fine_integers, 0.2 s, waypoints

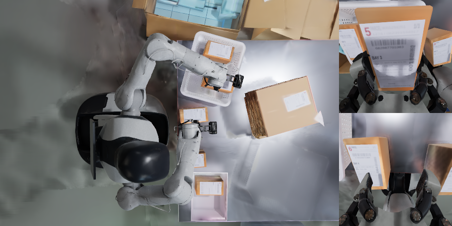R 354 61 199, 26 1 -96, 5 -100 1, 99. L 463 332 299, 20 -6 -98, -27 -96 0, 90. Camera 185 220 2000, 0 -3 -100, 100 -1 0
35397,6132,19869,31122,738,4177,9875,46332,33204,29866,30677,-4226,3152,9008

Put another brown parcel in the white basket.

34822,8753,19759,31164,809,4193,9757,46305,35953,30192,30657,-4110,3322,5044
